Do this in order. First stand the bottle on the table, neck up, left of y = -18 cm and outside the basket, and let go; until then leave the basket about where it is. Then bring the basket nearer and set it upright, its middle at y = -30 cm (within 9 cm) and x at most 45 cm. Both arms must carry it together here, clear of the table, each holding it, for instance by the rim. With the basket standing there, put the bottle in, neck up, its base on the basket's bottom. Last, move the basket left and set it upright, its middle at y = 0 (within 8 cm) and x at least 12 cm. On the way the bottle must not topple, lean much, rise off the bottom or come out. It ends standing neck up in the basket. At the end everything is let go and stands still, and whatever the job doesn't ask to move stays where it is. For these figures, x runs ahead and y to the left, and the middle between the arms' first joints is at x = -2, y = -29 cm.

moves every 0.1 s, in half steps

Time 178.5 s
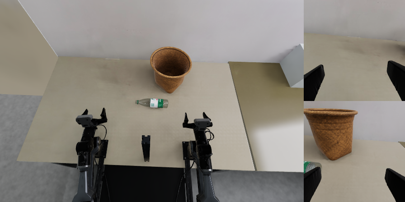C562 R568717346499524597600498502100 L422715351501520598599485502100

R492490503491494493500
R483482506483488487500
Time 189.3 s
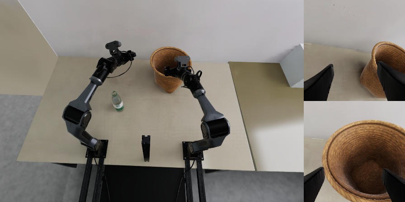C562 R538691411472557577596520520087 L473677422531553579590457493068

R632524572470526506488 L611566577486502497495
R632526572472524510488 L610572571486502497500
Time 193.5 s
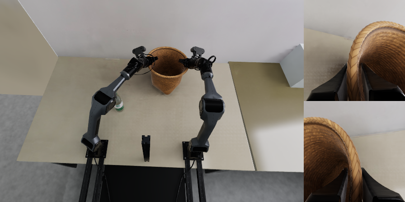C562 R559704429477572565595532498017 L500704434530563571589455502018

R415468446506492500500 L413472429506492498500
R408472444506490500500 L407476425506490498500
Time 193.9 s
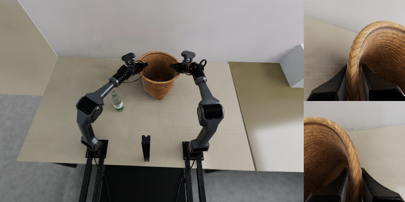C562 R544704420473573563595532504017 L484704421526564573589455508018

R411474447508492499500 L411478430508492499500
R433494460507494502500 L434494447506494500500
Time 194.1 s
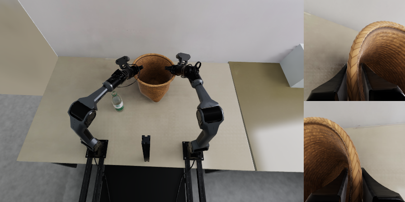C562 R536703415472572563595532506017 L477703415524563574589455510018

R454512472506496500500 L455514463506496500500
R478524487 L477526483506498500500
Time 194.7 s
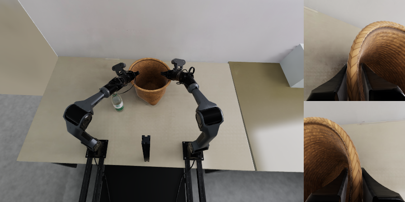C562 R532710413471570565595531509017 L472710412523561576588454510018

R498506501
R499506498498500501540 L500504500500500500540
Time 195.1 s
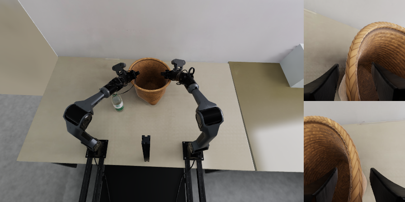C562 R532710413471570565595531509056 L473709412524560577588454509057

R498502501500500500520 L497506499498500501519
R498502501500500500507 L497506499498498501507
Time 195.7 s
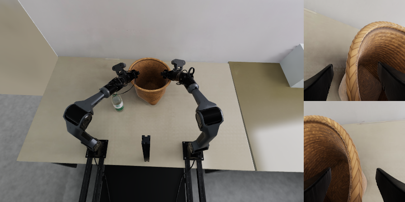C562 R532710413471570565595531509069 L473710412524560576588454509070

L497504499
L497504499
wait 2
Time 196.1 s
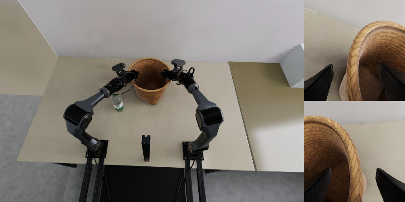C562 R532710413471570565595531509069 L472710412523560576588454509070

hold
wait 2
R506486494 L488478491
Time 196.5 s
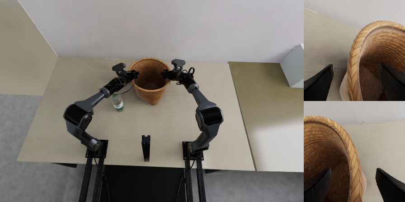C562 R532710413471570565595531509069 L472710412523561576589455509070

R511472490 L476456481
R520452478498502501500 L455428452501506510500
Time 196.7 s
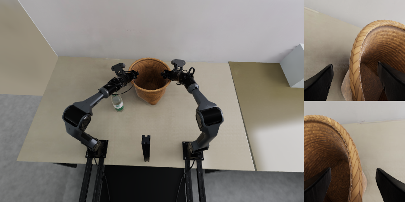C562 R532710412471571564595531508069 L470708410522562575589456509070

R531430468500504500500 L440404428502512518500
R548416457500514500500 L424420400503530537500
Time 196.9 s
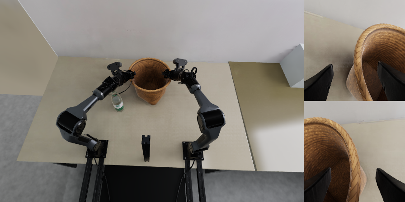C562 R534705409471571564595532507069 L465700404522562575592462505070

R560414449502520499500 L416446379501546551500
R564428447501528497500 L421486373499556558500
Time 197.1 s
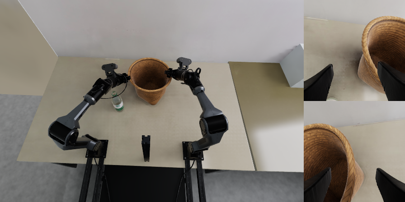C562 R538698405475571566595532501069 L458696394522566572597476493070

R563444450501530497500 L428512375499560556500
R555464459499528498496 L447522400500550542495
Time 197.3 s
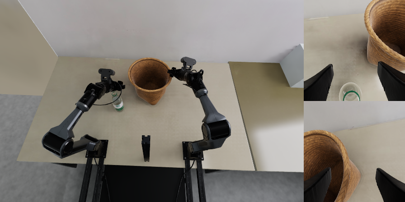C562 R543694402481570569594532493068 L452697384522570568597491477069

R545478465499524498500 L462520424503540531495
R530488477499514498500 L483508459503524514500
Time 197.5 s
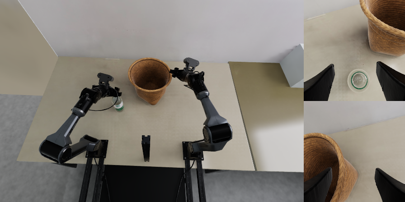C562 R546692400485570570594533487066 L449700378523572565594499467066

R518492485499508498500 L493498481504512505500
R509494490 L500492494
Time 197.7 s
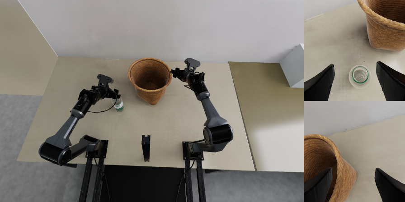C562 R547692399486570570593533486066 L448700376524573564593501464066

R507494491 L501490497
R507494491 L502490499
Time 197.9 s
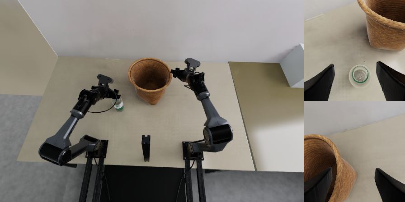C562 R547692399486570570593533485066 L448700376524573564593501464066

R506494492 L502490499
R504494494 L502492499
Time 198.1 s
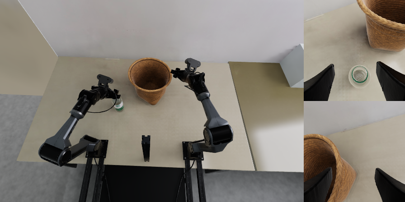C562 R547692399487570570594532485066 L448700376525572565593501464066

R503496497 L502494499
L501496502
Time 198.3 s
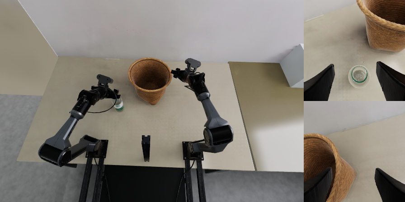C562 R548692398487571570594531485066 L448699376525572565593500464066

hold
hold
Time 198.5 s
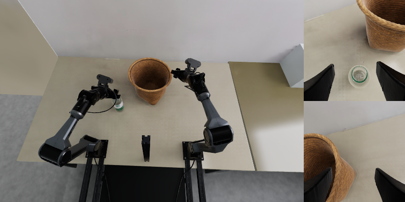C562 R548692398487571570594531485066 L448699376525572565593500464066

hold
L504518501
L508538499500502500500
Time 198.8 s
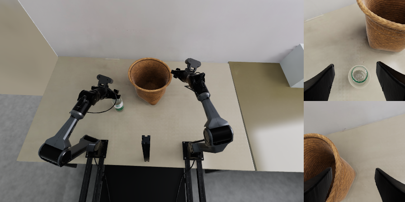C562 R548692398487571570594531485066 L448702376525572565593500464066

L510558503500504500494
L513568506500504500494
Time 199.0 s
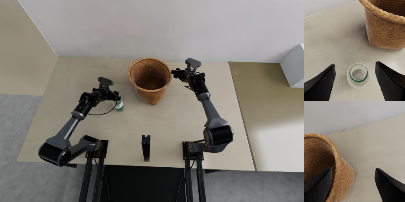C562 R548692398487571570594531485066 L448705376525572565593500463062

L512564509502502499492
L512558510500502500494
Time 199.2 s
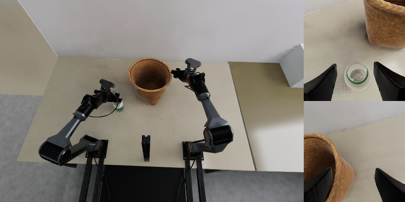C562 R548692398487571570594531485066 L449711376526572565593500463057

L507536508500502500488
L505518507500502500488
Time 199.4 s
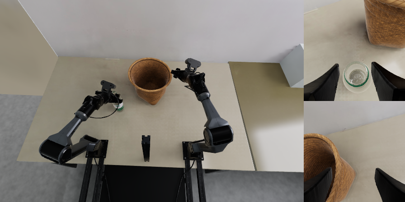C562 R548692398487571570594531485066 L450713377526571565593500462048

L503508503500502500488
L503508503498500501488
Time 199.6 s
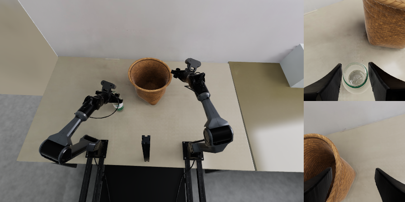C562 R548691398487571570594531485066 L450713377527571565592500462039

L503508501498500501488
L503508501499500503488
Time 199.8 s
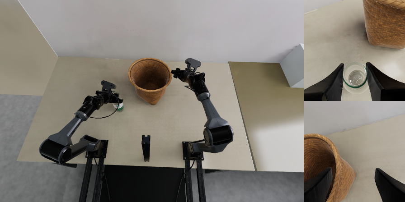C562 R548691398487571570594531485066 L450713377527571565593500462034

L501508502499500503488
L501506502498500501488
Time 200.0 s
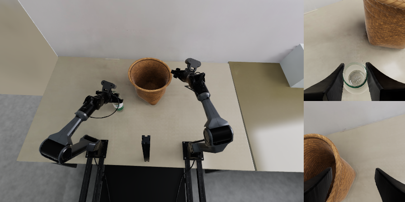C562 R548691398487570570594531485066 L450713377527571565593500462033

L500504500498500501494
L500504500498500501494
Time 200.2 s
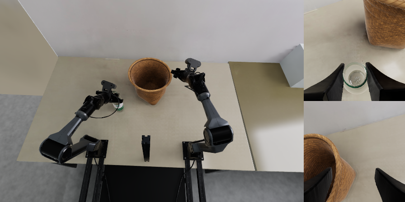C562 R548691398487570570594531485066 L450714377527571565593500462033

L496474495504500499494
L490444491509498497504
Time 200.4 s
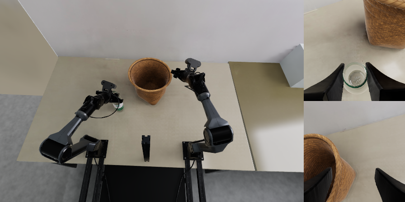C562 R548691398487570570594531485066 L450713377527571565593500462033

L482398481518496491500
L476358475525494487500
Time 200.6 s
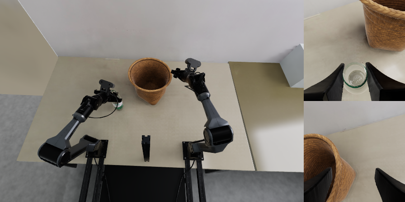C562 R548691398487570570594531485066 L449705376527567569593500463033

L471334472531494485500
L470328468531494485500
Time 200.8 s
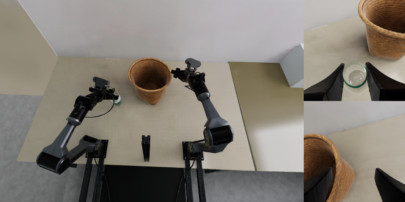C562 R548691398487570570594531485066 L446692374528560575594499465033

L471328466531494487500
L472328463533494486500
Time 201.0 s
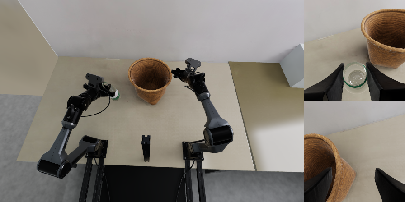C562 R548691398487570570594531485066 L444678373529552580595498467033

L489328470534500488500
L506328476535506490500
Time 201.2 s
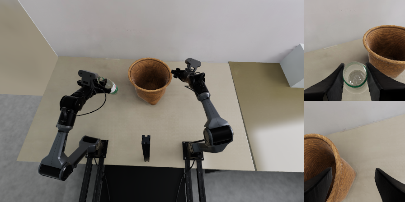C562 R548691398487570570594531485066 L443664371529543585595499468033

L556356501528520490500
L595384521523532492500
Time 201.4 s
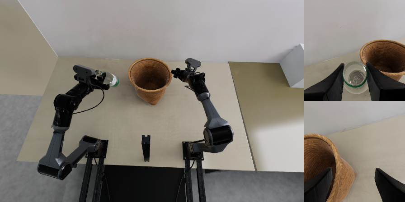C562 R548691398487570570594531485066 L447651371536534587592499462033

L628434548513536493500
L640466565507534495500
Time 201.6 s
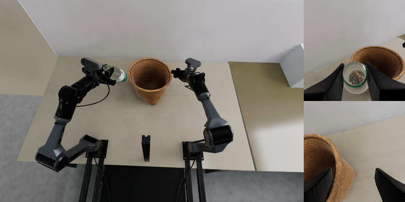C562 R548691398487570570594531485066 L458648376546532583588499452033

L642492570501526497500
L638508572500522500500
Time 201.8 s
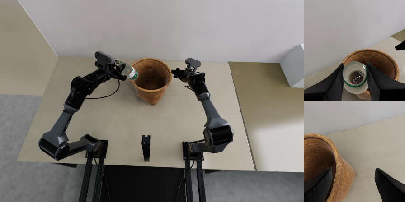C562 R548691398487570570594531485066 L471650383552535578583499445033

L624540574494516506500
L608556572491512510500
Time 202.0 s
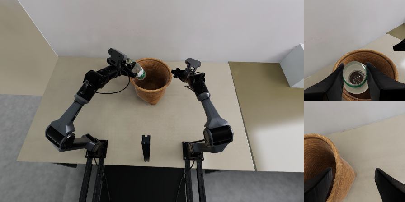C562 R548691398487570570594531485066 L482656390554539574581500441033

L588584568483506512500
L574602565478504516500
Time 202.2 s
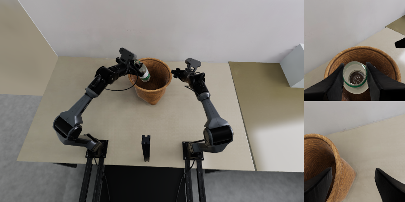C562 R548691398487570570594531485066 L490665396554547570579500439033

L563612563476502517500
L558618560474502518500
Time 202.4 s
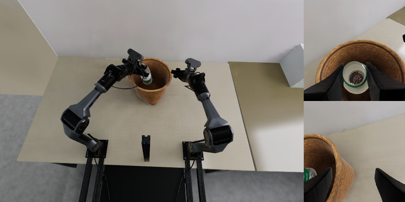C562 R548691398487570570594531485066 L495676401551555566579500439033

L553620558473500520500
L552622556471500521500
